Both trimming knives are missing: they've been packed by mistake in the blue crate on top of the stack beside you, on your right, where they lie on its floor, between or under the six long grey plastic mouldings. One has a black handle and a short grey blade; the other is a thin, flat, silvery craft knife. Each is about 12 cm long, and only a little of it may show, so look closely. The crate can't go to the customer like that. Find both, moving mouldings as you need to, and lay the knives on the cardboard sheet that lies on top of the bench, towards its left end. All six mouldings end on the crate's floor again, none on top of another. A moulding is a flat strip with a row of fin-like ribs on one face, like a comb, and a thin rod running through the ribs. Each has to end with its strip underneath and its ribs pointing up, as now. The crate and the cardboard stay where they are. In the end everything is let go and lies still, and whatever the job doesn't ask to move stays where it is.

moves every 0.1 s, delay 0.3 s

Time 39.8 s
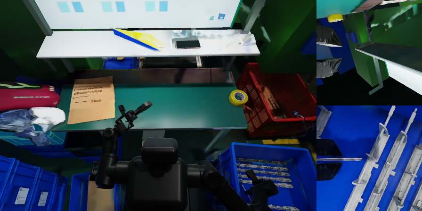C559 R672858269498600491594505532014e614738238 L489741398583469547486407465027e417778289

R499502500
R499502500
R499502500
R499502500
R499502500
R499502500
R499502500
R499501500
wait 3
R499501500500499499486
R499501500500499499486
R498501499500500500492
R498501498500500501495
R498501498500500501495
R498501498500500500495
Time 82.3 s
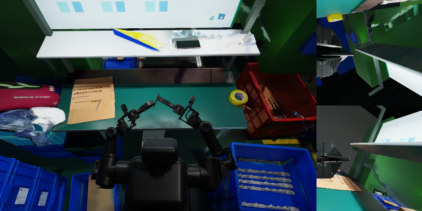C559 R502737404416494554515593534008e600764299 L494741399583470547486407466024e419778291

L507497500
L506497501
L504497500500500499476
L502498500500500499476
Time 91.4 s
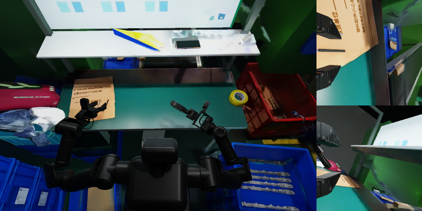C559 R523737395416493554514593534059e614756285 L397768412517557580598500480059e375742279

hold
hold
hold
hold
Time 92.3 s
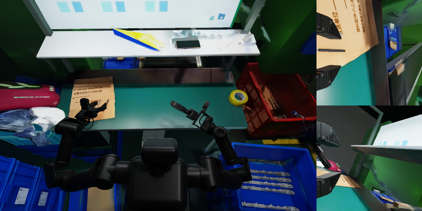C559 R523737395416493554514593534059e614756285 L397768412517557580598500480059e375742279

done
